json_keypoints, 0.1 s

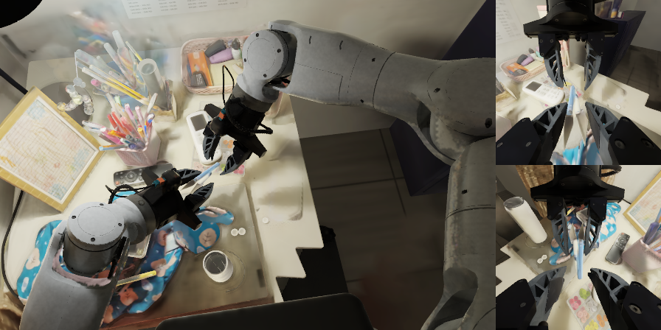R 379 27 126, -41 50 -77, 78 63 -1, 41. L 345 63 119, 50 -64 -58, -79 -61 0, 28. Camera 82 5 827, 37 -5 -93, -13 -99 0
{"right": {"points": [427.6, -32.1, 217.7, 354.9, 8.4, 126.1, 402.2, 46.4, 125.4]}, "left": {"points": [284.1, 140.2, 188.0, 325.7, 48.4, 118.7, 363.3, 77.7, 118.8]}}

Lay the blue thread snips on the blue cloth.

{"right": {"points": [435.9, -42.0, 232.1, 363.2, -1.3, 140.4, 411.8, 37.3, 140.0]}, "left": {"points": [271.3, 157.5, 198.8, 324.9, 74.9, 129.5, 340.5, 87.4, 129.6]}}
